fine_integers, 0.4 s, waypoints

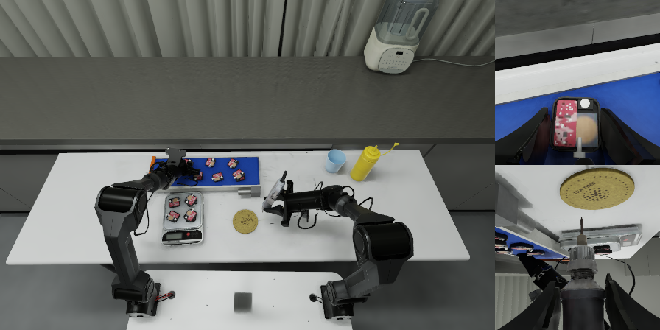R 265 -87 127, 15 84 -52, -98 18 0, 33. L 481 234 53, 74 -13 -66, -21 -98 -4, 36. Camera -133 -25 933, 57 1 -82, 1 -100 0
26549,-8672,12727,-14279,17102,8068,3274,48077,23405,5268,27989,-3263,12687,3635

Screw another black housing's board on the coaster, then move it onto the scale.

26564,-8654,12751,-14269,17084,8073,802,48019,23331,8418,27651,-3312,13470,2492
